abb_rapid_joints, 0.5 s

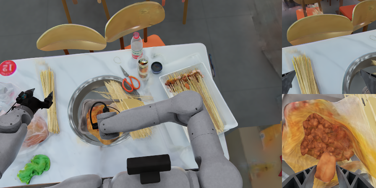R joints -20 -91 -11 -92 143 -4 -77, 317 159 110, 28 10 -96, 10 -99 -7, 24. L joints 76 11 -44 -100 -88 1 -10, 457 430 233, 79 -20 -58, -25 -97 -2, 82. Camera 9 17 1285, 35 -2 -94, -10 -100 -1
T_ROB_R: MoveAbsJ [-19.9,-90.9,-11.4,-91.8,143.5,-4.3,-76.8], vmax, fine, tool0;
T_ROB_R: g_MoveTo 23.8;
T_ROB_L: MoveAbsJ [76.4,11.1,-43.9,-100.3,-88.2,1.3,-9.7], vmax, fine, tool0;
T_ROB_L: g_MoveTo 82.4;

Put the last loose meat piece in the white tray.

T_ROB_R: MoveAbsJ [-14.1,-76.0,-17.0,-108.7,143.8,-6.6,-73.0], vmax, fine, tool0;
T_ROB_R: g_MoveTo 19.8;
T_ROB_L: g_MoveTo 82.6;
